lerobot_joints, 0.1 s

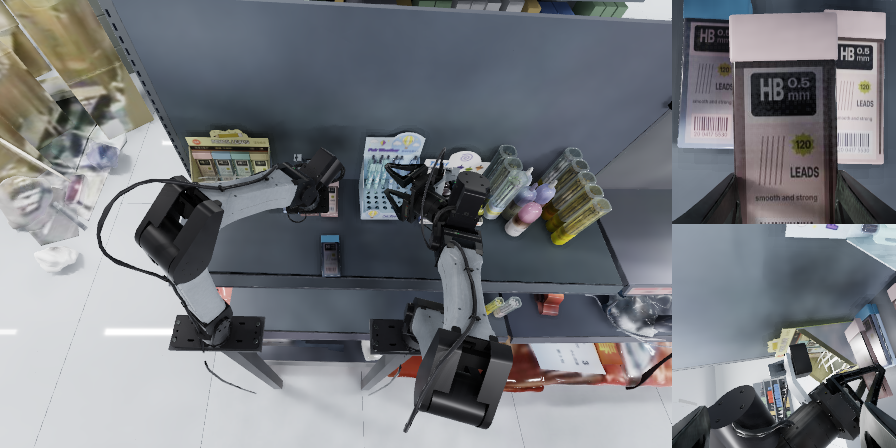R joints -13 51 28 3 -56 76, 286 -156 229, 71 68 -19, -16 -11 -98, 74. L joints -40 96 63 -34 -18 -39, 321 31 80, 47 0 -88, 5 -100 2, 47. Camera -181 -26 844, 50 -1 -87, 2 -100 3
{"right_j1.pos": -13.2, "right_j2.pos": 50.6, "right_j3.pos": 28.2, "right_j4.pos": 3.0, "right_j5.pos": -55.6, "right_j6.pos": 75.6, "right_grip.pos": 76, "left_j1.pos": -39.8, "left_j2.pos": 96.1, "left_j3.pos": 62.9, "left_j4.pos": -34.4, "left_j5.pos": -17.6, "left_j6.pos": -39.2, "left_grip.pos": 48}

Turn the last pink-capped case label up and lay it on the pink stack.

{"right_j1.pos": -13.2, "right_j2.pos": 50.6, "right_j3.pos": 28.2, "right_j4.pos": 3.0, "right_j5.pos": -55.6, "right_j6.pos": 75.6, "right_grip.pos": 77, "left_j1.pos": -40.9, "left_j2.pos": 106.2, "left_j3.pos": 71.4, "left_j4.pos": -35.0, "left_j5.pos": -17.4, "left_j6.pos": -39.0, "left_grip.pos": 41}
